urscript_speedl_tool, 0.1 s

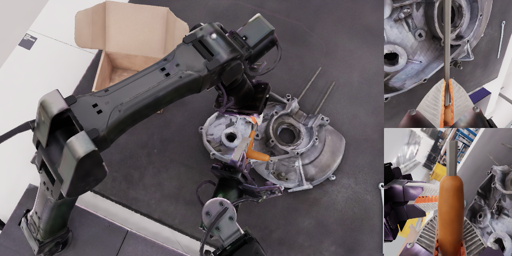R 116 582 165, 40 5 91, 45 86 -25, 18. L 136 575 221, 51 83 -22, 77 -56 -32, 5. Camera 750, 0 94 33, 100 0 0

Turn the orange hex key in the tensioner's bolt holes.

speedl(in_tool([0.000, 0.000, 0.000, 0.00, 0.00, 0.00]), a=5) # right
rq_move(255) # right
speedl(in_tool([0.000, 0.000, 0.000, 0.00, 0.00, 0.00]), a=5) # left
rq_move(171) # left
